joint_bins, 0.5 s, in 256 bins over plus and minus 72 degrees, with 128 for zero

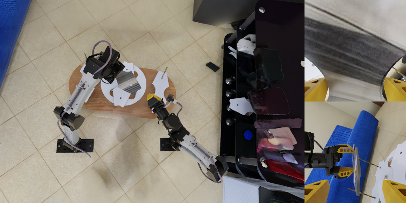R joints 44 41 20 22 12 64, 245 -120 431, 85 53 3, 25 -35 -90, 60. L joints -31 115 128 -80 6 -79, 375 62 414, 28 -29 -92, 68 -62 40, 61. Camera -14 -4 1370, 24 -12 -96, -1 -99 12

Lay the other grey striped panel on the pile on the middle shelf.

126 159 140 143 114 127 165 128 128 128 128 128 128 116
